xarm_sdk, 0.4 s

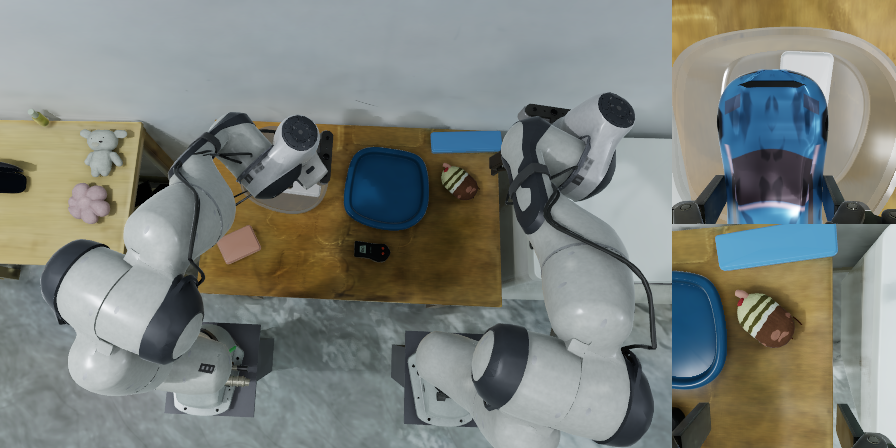R 438 -413 253, 0 14 -99, -3 -99 -14, 88. L 474 119 149, 13 17 -98, -99 2 -13, 70. Camera 69 -19 1358, 21 0 -98, 4 -100 0
right.set_servo_cartesian([438.0, -413.0, 252.8, -172.1, 0.3, -1.6])
right.set_gripper_position(849)
left.set_servo_cartesian([473.8, 118.9, 148.8, -172.3, 10.0, -89.9])
left.set_gripper_position(682)

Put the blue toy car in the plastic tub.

right.set_servo_cartesian([437.9, -412.8, 253.0, -172.1, 0.3, -1.6])
right.set_gripper_position(850)
left.set_servo_cartesian([504.2, 118.5, 144.8, -172.1, 10.1, -93.3])
left.set_gripper_position(294)
